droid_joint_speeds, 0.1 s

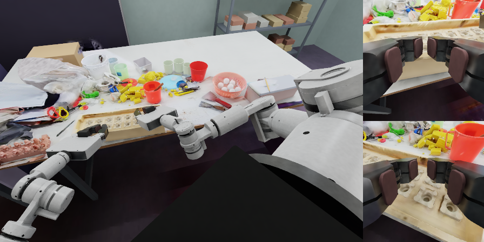R joints 136 -57 4 104 -13 -74 -84, 710 -332 107, 87 -7 -49, -12 -99 -8, 27. L joints -115 -97 147 -74 2 35 -25, 750 -120 104, 63 -61 -47, -70 -72 1, 22. Torso joints 328. Base. Head -42 48. Camera 45 -42 785, 50 -45 -74, -67 -74 -1

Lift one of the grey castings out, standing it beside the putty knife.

[-0.06, 0.69, -0.06, 0.03, -0.35, 1.14, -0.03, 0.73, 0.00, 0.00, 0.00, 0.00, 0.00, 0.00, 0.00, 0.79, 0.000, 0.000, 0.000, 0.00, 0.00, 0.00]
